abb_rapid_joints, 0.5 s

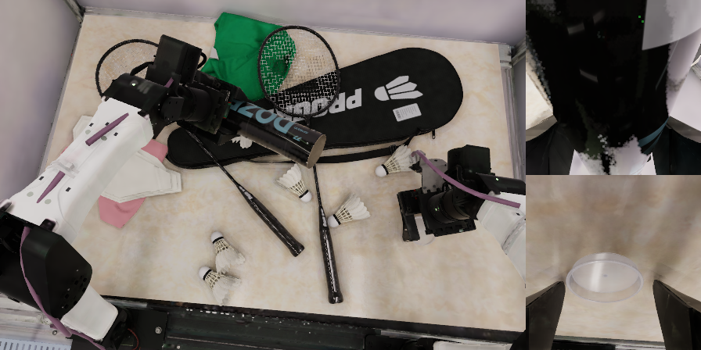R joints -3 99 59 -48 0 -18, 259 -332 17, 0 0 -100, 26 -96 0, 82. L joints -16 111 93 -43 16 -88, 436 98 141, 36 -40 -84, 84 -26 48, 62. Camera 154 23 771, 25 2 -97, 10 -99 0
T_ROB_R: MoveAbsJ [-3.0,99.4,59.0,-47.9,0.1,-18.5], vmax, fine, tool0;
T_ROB_R: g_MoveTo 81.9;
T_ROB_L: MoveAbsJ [-16.0,110.8,92.7,-42.7,16.3,-88.5], vmax, fine, tool0;
T_ROB_L: g_MoveTo 62.1;

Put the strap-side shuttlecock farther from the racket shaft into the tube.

T_ROB_R: MoveAbsJ [-1.6,97.1,76.6,-66.4,1.8,-7.4], vmax, fine, tool0;
T_ROB_R: g_MoveTo 81.8;
T_ROB_L: MoveAbsJ [-14.5,114.3,108.6,-65.5,25.0,-99.6], vmax, fine, tool0;
T_ROB_L: g_MoveTo 21.0;
